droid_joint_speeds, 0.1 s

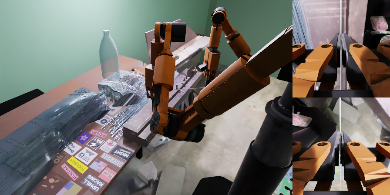R joints 132 -107 -104 -92 -7 139 -28, 348 -121 72, -1 -5 -100, 70 -71 3, 2. L joints -122 -90 139 -105 -29 122 25, 448 189 69, 1 -3 -100, -100 -7 -1, 2. Camera 96 718 550, 50 -66 -56, -80 -61 0

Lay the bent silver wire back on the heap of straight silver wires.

[-0.16, -0.30, -0.02, 0.00, -0.38, -0.07, 0.69, 1.00, 0.00, 0.01, -0.01, 0.00, -0.01, 0.01, 0.01, 1.00]
